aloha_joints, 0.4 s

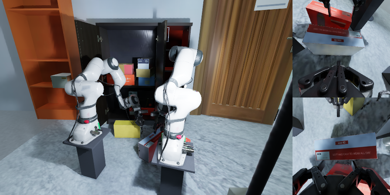R joints -11 35 15 -156 -40 185 -19, 291 -155 232, -11 21 -97, 86 -47 -20, 90. L joints 9 57 -29 -119 -12 149 111, 372 18 192, -46 -42 -79, -86 45 26, 1. Camera -730 -333 921, 91 26 -33, 27 -96 1
[0.154, 0.994, -0.506, -2.072, -0.207, 2.596, 1.937, 0.01, -0.192, 0.618, 0.259, -2.724, -0.705, 3.237, -0.328, 1.00]

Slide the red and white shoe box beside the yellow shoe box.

[0.173, 1.053, -0.542, -2.098, -0.217, 2.704, 2.028, 0.00, -0.118, 0.770, 0.089, -2.672, -0.767, 3.389, -0.428, 1.00]
